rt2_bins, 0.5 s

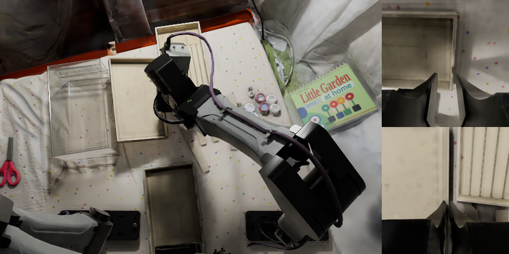R 321 79 49, 53 34 -78, 15 -94 -31, 4. L -66 43 55, 9 -27 -96, -99 -14 -5, 26. Camera 67 5 771, 24 0 -97, 0 -100 0

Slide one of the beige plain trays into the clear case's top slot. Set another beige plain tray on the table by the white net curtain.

0 128 128 128 128 128 128 255 159 153 146 104 114 183 179
